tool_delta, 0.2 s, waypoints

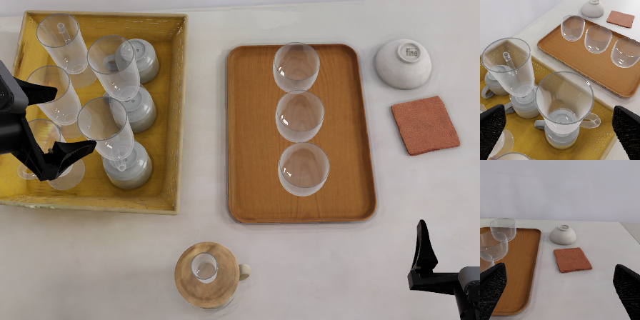R 295 661 181, 2 21 98, 100 -4 -1, 100. L -248 619 329, 62 61 49, 62 0 -79, 100. Camera 863, -1 92 40, 100 1 0

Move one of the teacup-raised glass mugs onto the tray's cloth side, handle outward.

L501500502499501500500
